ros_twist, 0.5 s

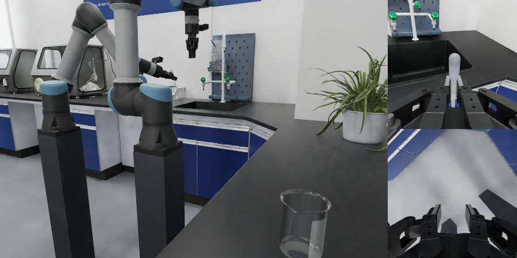R 507 -176 375, -1 0 -100, -65 -76 1, 35. L 635 28 242, 85 -39 -35, -39 -92 8, 7. Camera -795 -883 310, 86 46 -23, 47 -88 -1

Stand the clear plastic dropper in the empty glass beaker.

right_twist: {linear: {x: -0.001, y: 0.000, z: 0.000}, angular: {x: 0.00, y: 0.00, z: 0.00}}
right_gripper: {position: 0.035}
left_twist: {linear: {x: 0.100, y: 0.236, z: -0.005}, angular: {x: 0.18, y: 0.55, z: 0.48}}
left_gripper: {position: 0.000}
